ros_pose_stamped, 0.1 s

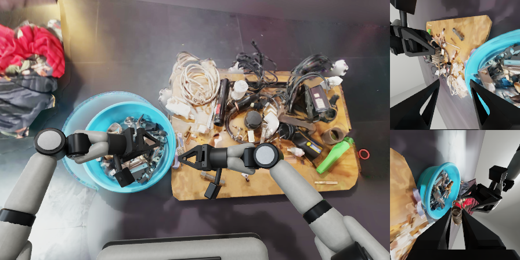R 418 -6 183, 10 90 -42, -7 43 90, 20. L 456 91 189, 10 -75 -65, -11 64 -76, 62. Camera 262 -2 891, 33 -5 -94, -4 -100 4
right_pose: {position: {x: 0.4180, y: -0.0057, z: 0.1835}, orientation: {x: -0.003, y: 0.843, z: 0.535, w: 0.060}}
right_gripper: {position: 0.0198}
left_pose: {position: {x: 0.4562, y: 0.0909, z: 0.1895}, orientation: {x: -0.070, y: 0.906, z: -0.416, w: 0.024}}
left_gripper: {position: 0.0621}

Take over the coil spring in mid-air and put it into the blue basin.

right_pose: {position: {x: 0.4199, y: -0.0052, z: 0.1856}, orientation: {x: -0.005, y: 0.843, z: 0.535, w: 0.059}}
right_gripper: {position: 0.0000}
left_pose: {position: {x: 0.4439, y: 0.0540, z: 0.1996}, orientation: {x: -0.041, y: 0.867, z: -0.496, w: 0.000}}
left_gripper: {position: 0.0560}
